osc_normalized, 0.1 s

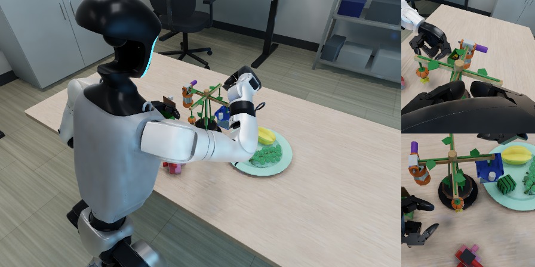R 378 1 230, -18 83 -53, 93 32 18, 6, tips -32 79 130, -32 91 123, -59 42 53. L 235 111 115, 30 -95 -9, 94 31 -14, 36, tips 26 61 119, 27 106 122, 54 44 49. Camera -220 -413 694, 55 48 -68, 66 -75 0

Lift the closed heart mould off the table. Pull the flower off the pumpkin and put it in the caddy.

[-0.066, -0.016, -0.005, -0.031, 0.013, 0.042, 0.57, -0.002, -0.010, 0.003, 0.000, 0.000, 0.000, 0.000, 0.000, 0.000, 0.015, -0.029, 0.005, 0.031, -0.029, 0.032, 0.08, 0.000, 0.000, 0.000, 0.000, 0.000, 0.000, 0.000, 0.000, 0.000]
